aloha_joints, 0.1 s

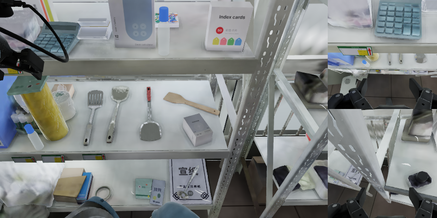R joints -137 -110 -118 -26 129 -54, 409 -670 586, 63 25 -73, 25 -96 -12, 87. L joints -45 -53 -110 -85 73 40, 370 343 903, 49 3 -87, 3 -100 -2, 87. Camera -112 1 1228, 74 -2 -67, -2 -100 0
[-0.781, -0.927, -1.915, -1.487, 1.267, 0.694, 0.99, -2.394, -1.914, -2.056, -0.453, 2.250, -0.935, 1.00]

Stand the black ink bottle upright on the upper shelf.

[-0.781, -0.927, -1.915, -1.487, 1.267, 0.694, 1.00, -2.487, -2.113, -1.905, -0.368, 2.355, -1.094, 1.00]
